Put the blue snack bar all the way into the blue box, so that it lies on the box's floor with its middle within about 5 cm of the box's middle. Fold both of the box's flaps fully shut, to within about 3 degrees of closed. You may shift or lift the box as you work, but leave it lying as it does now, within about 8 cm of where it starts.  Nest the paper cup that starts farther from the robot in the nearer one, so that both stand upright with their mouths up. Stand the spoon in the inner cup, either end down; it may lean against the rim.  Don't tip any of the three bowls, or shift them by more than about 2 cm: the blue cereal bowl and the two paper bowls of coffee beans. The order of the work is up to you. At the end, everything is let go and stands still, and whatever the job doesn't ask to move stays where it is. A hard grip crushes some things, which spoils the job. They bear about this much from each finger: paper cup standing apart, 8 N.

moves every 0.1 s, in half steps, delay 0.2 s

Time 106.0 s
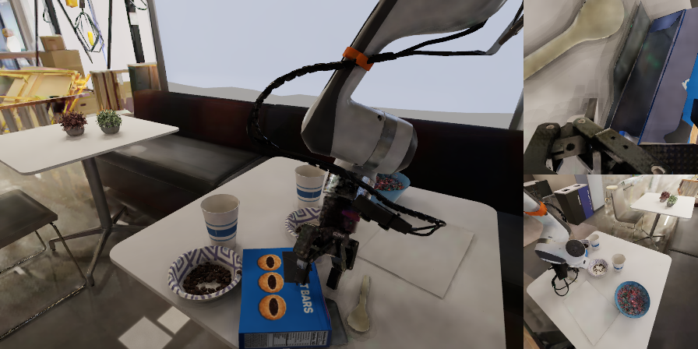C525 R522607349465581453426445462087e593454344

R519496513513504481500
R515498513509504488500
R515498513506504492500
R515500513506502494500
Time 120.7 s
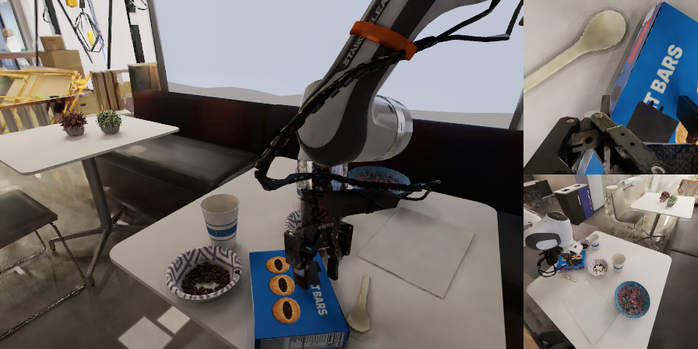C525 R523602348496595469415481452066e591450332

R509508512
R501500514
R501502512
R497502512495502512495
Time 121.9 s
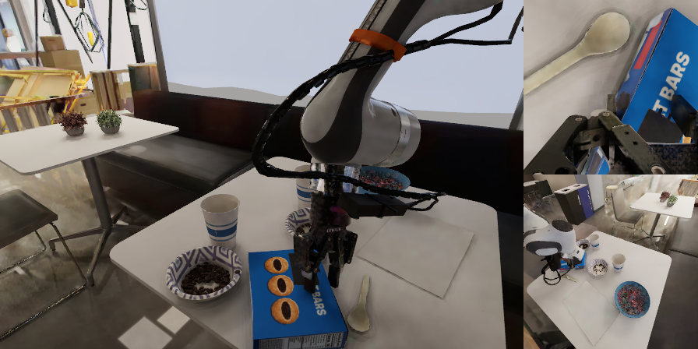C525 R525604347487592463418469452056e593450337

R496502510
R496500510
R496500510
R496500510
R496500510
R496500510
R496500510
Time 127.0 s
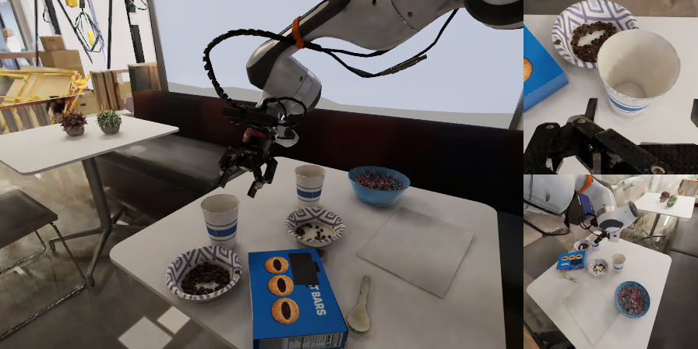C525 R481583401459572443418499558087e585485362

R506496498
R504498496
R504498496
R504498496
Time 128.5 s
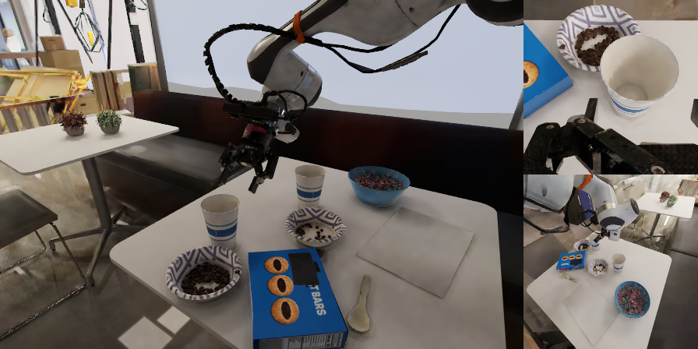C525 R482581401461572443418501557087e585484362

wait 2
R485524487
R477540473
R475544473
R471550469
R471548473
R471544479
R473536485
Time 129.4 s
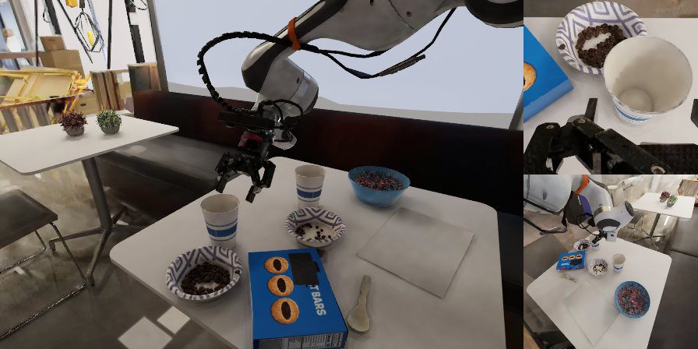C525 R480587396462573443418501557087e584485360

R474530489496502504500
R476524491496504506500
R474522493498504506500
R472522493498504506500
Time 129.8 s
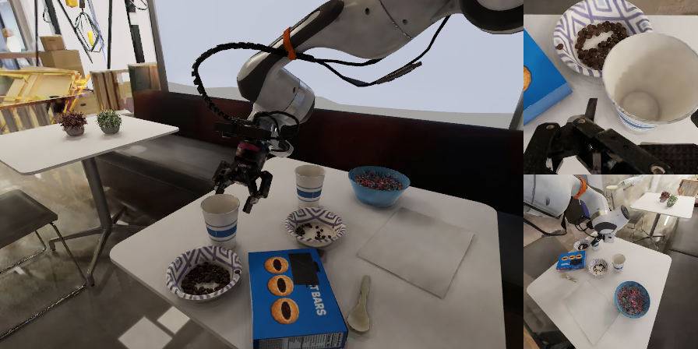C525 R478591393463573443417502556087e582486360

R476520493496502506500
R476520493496502506500
R474520493496504506500
R474518497496504506500
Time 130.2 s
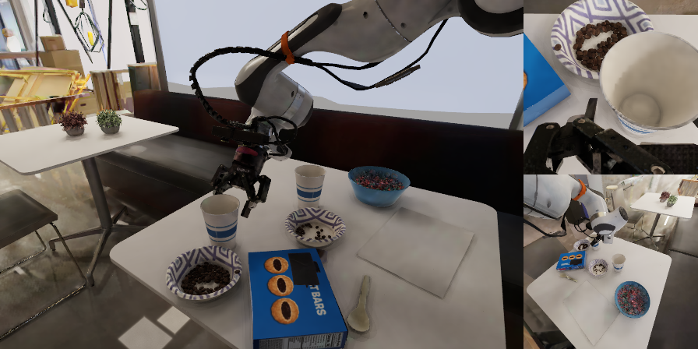C525 R477592391463574443417502556087e582487359

R476514499496504506500
R478510501496504506500
R478508503496504506500
R478508505496504506500
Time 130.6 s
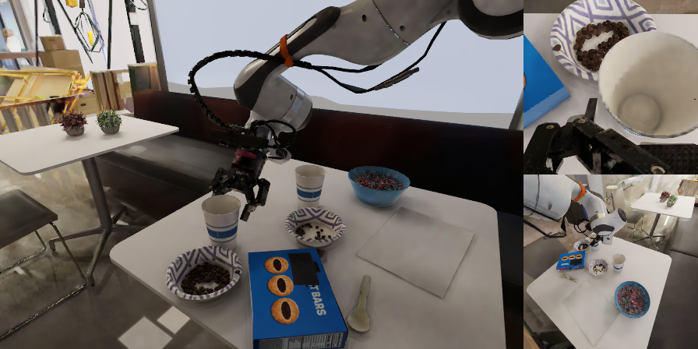C525 R477594390463574443417502556087e581488359

R478508505496504506500
R480506505496504506500
R484506505
R490502504
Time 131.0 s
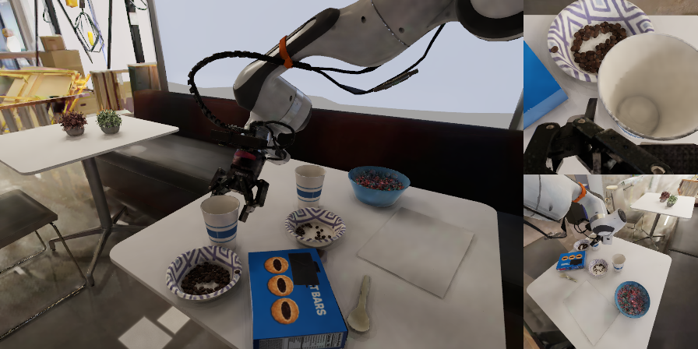C525 R475595390462573443418502557087e581489359

R496498504
R500496504
R502496502
R504496500
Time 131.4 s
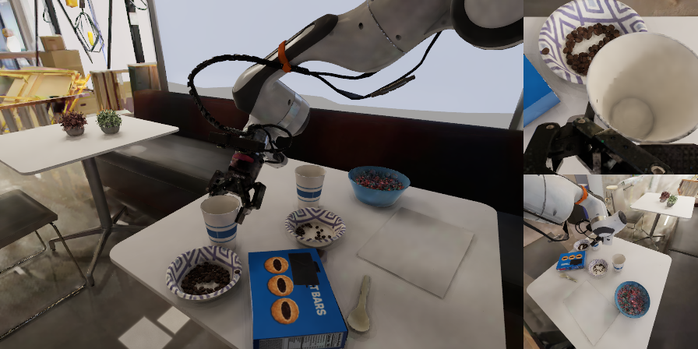C525 R474595391460572443419501558087e581491360

R504498496
R504498496
R504498496
R504500496
R504500496
R504500496
R506498494500498498495
R508498492500498498495
R508484494
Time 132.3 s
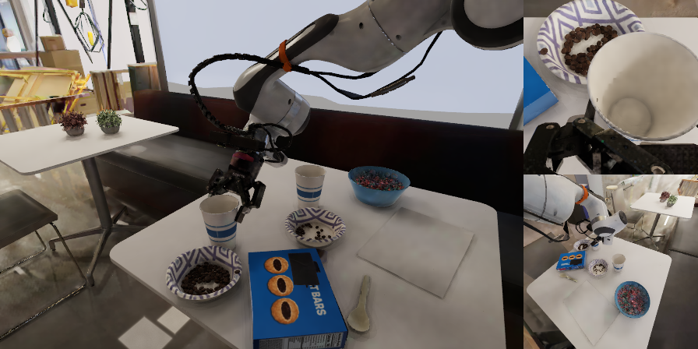C525 R474595391459571443419500558087e581491360

R508470494
R510430496
R514392497
R532376509
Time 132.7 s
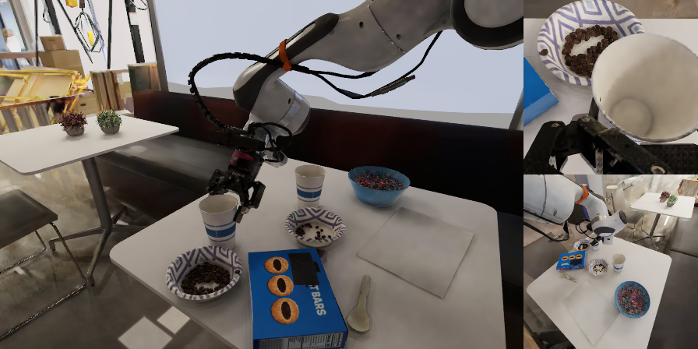C525 R473594391459571443418500558082e581490360

R551374520
R575400533500502494500
R592428542500502492500
R590454538500500492500
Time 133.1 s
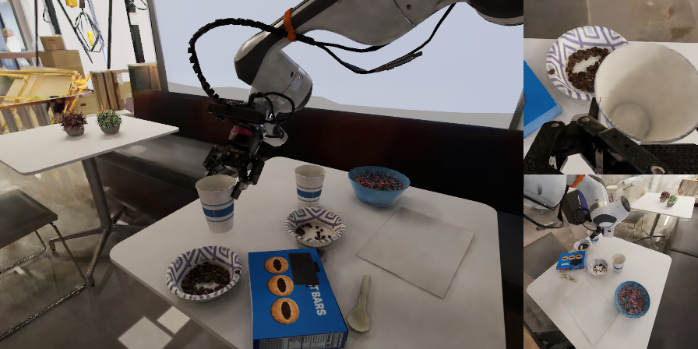C525 R474578394458570443418498557082e584482360

R592468538500500492500
R592474538502498494500
R590476540502498494500
R592472544502498494500
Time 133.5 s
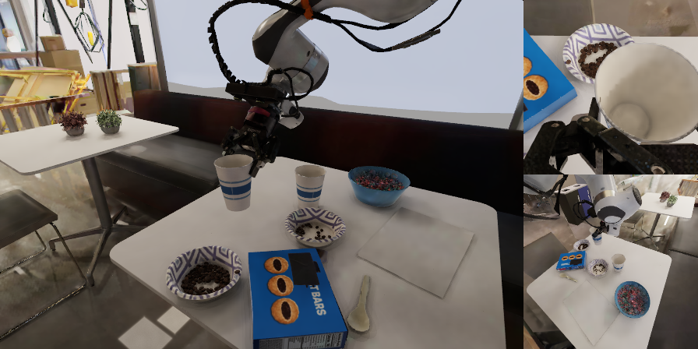C525 R484570401458570443419499558082e590475361

R594468546502498494500
R592468546502498494500
R592468546502498496500
R592468546
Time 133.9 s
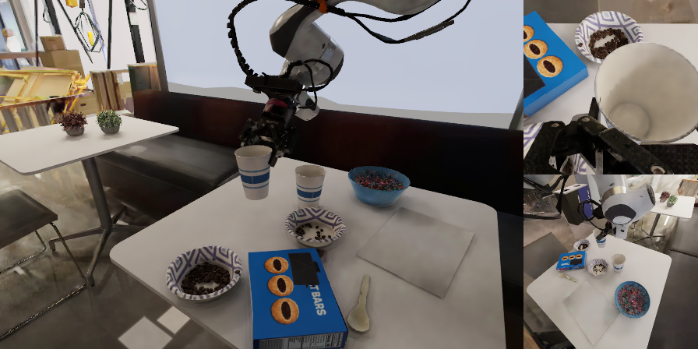C525 R495567409458570443419499559082e594472364

R588470544
R590470544502496494500
R588470544502496494500
R586470546502498494500
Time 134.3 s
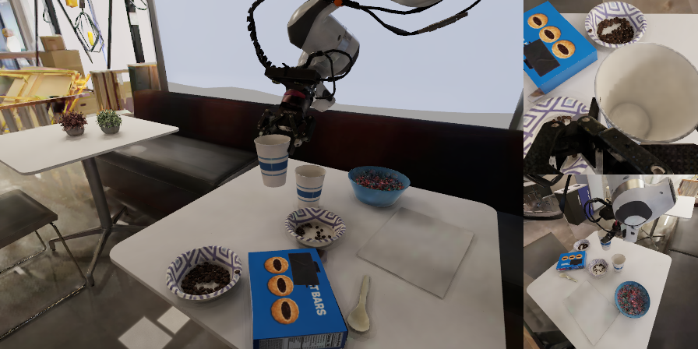C525 R507563418458570443419499559082e599470366

R582470549
R576472549
R568474543
R558478536504496496500
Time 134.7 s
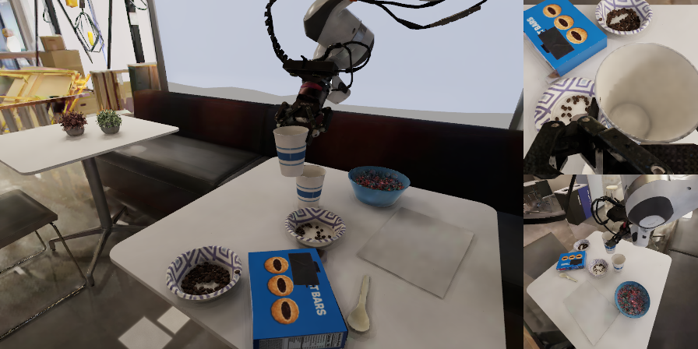C525 R518559425458570442419500559082e604468368

R541482524504496496500
R533494519502496496500
R529502515502496496500
R527508515502496494500
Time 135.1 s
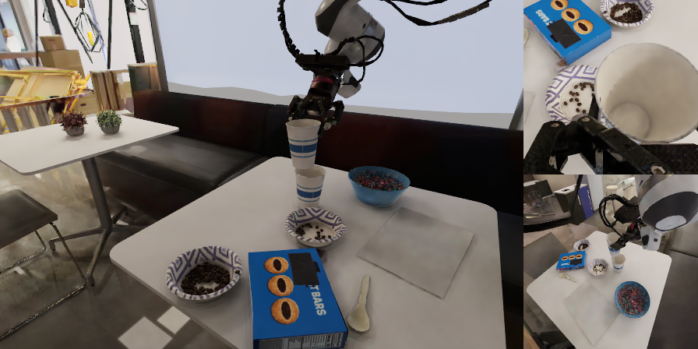C525 R526557430458570443419499559082e607468370

R527512517502498494500
R525514517502498494500
R523516517
R523516517
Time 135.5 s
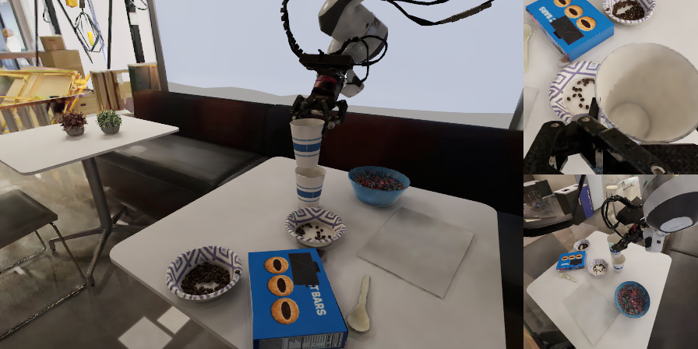C525 R528557431458570443419499559082e608468370

R521514517
R517510515
R513508511
R510506510502496496500
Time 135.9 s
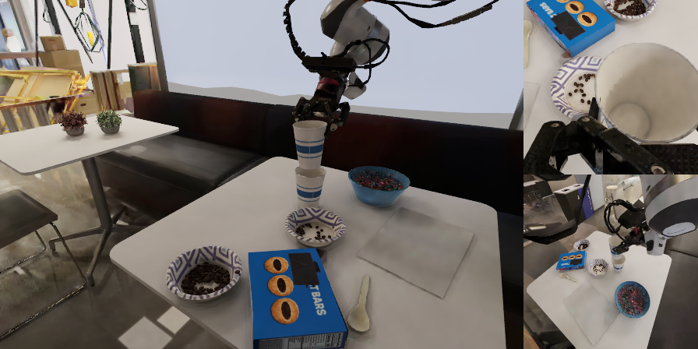C525 R530559433458570443419499559082e608469371

R508504508502496496500
R508504508502496496500
R508504510502498496500
R508504508
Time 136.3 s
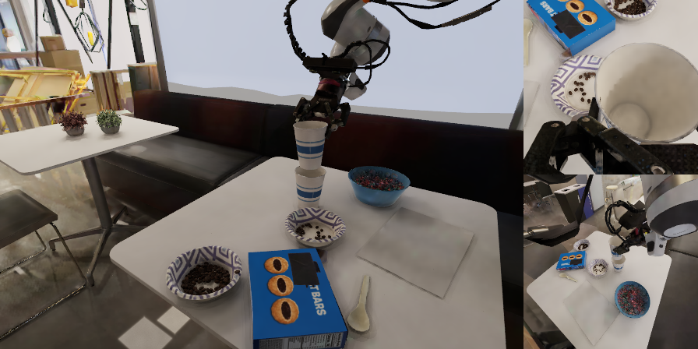C525 R531559433458570443419499558082e608469371

R506504506
R502502504
R500502500
hold
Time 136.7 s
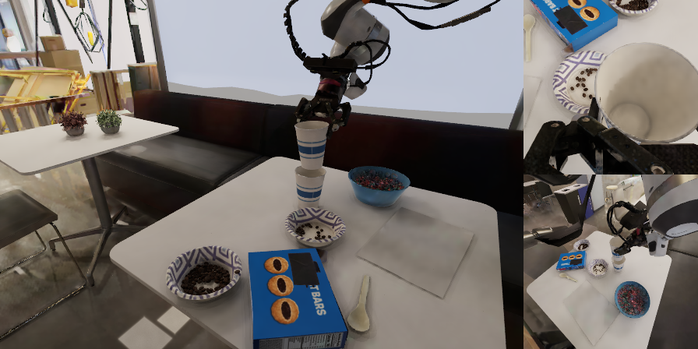C525 R532559434460571443418500558082e608470372

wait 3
R500528498
R498558498
R498568500
R496586502
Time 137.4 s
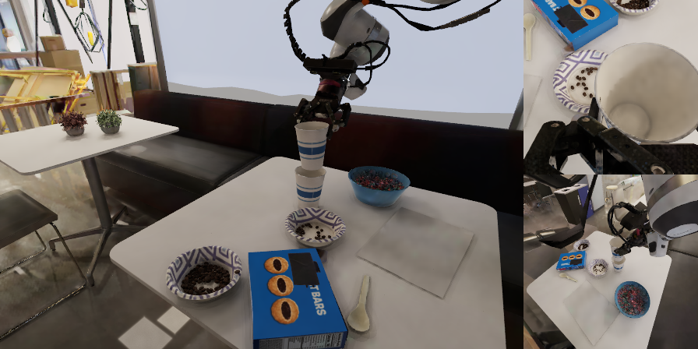C525 R532560434460571442418500557082e608471372

R494596504
R492582506
R490570506
R486558507504500504500
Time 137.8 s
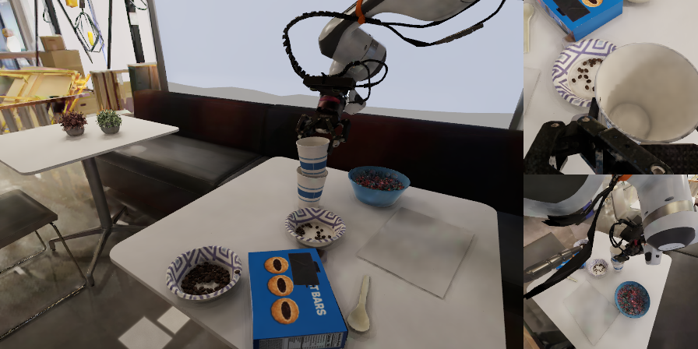C525 R533572433461571441418503558082e607476374

R486542509506500504500
R486532509506500504500
R486520509506500504500
R486512509504500504500
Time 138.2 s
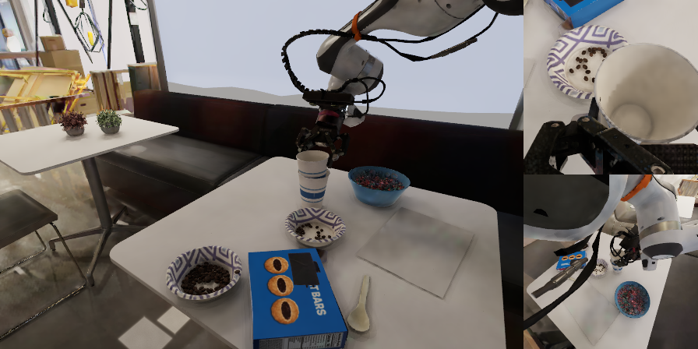C525 R533581433461571441418503557082e606480376

R486508509504500504505
R488506507504500504505
R488506505
R490504504
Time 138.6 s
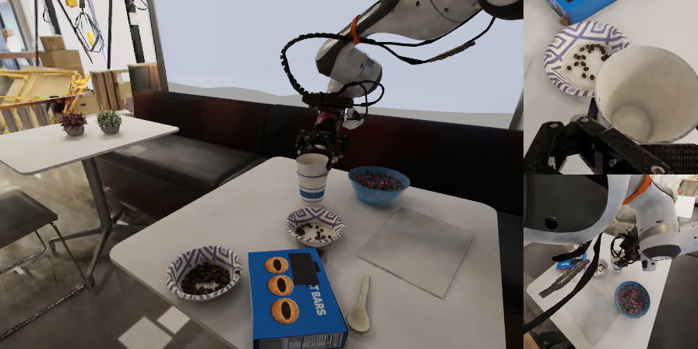C525 R533582433461571441418503557085e605481376

R490504504
R494504504
R496502502
hold
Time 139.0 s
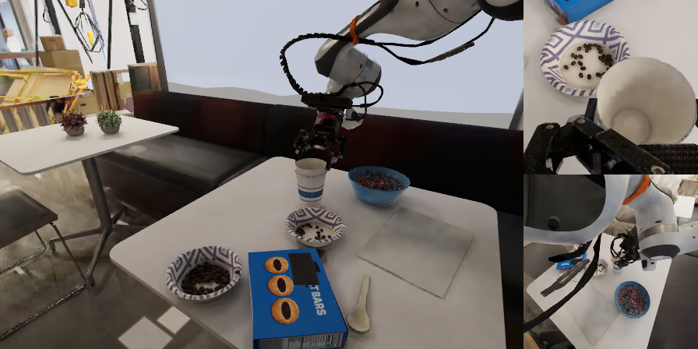C525 R532583434461572442418501557087e605482376

hold
hold
R502504502
R504508506
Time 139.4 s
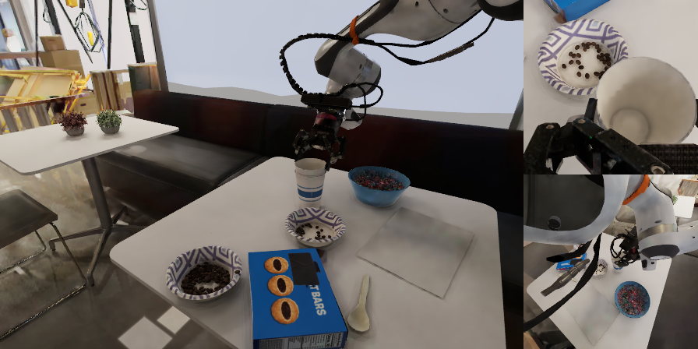C525 R532583434461572443418501557087e605482376

R511510514
R515510521
R515506521
R517500521
R517494519
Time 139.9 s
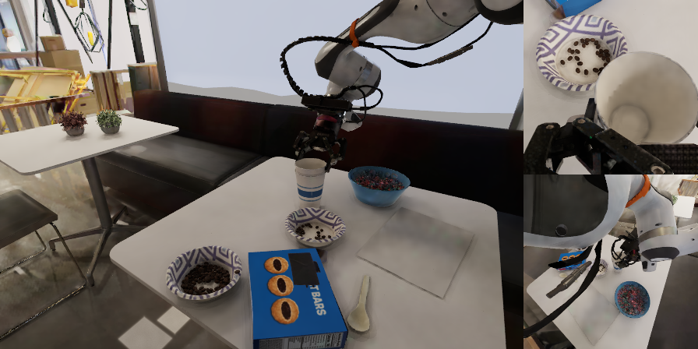C525 R532584435460572443418500558087e605483377

R517490517
R519488515
R521488513
R522488511
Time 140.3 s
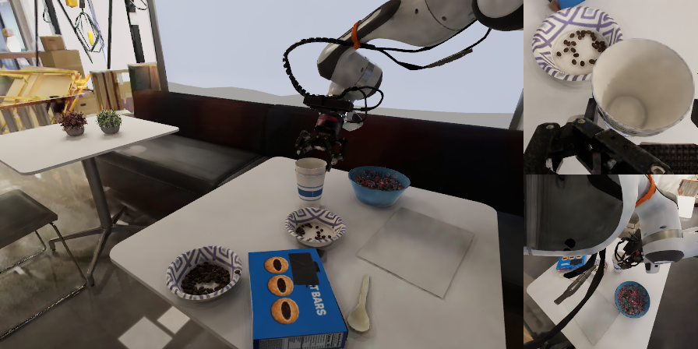C525 R533585439459572444419499558087e606485378

R520490509
R518492503
R516494499
R514494495
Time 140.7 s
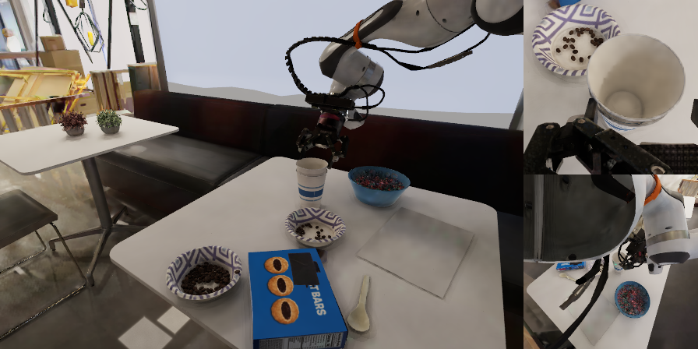C525 R535584441458572444419498559087e607487379

R514494495496496496500
R514494495496496496500
R512494497
R510496500
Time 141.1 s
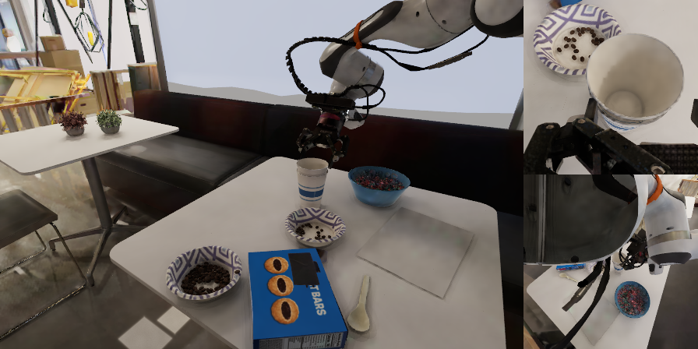C525 R535584441459572444418499558087e607487379

R506498500
hold
hold
hold
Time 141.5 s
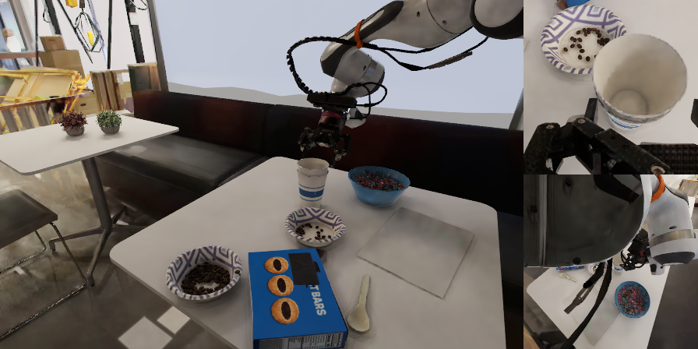C525 R537583441460571442418500557087e608488380

hold
R513478515
R529454531
R529416533
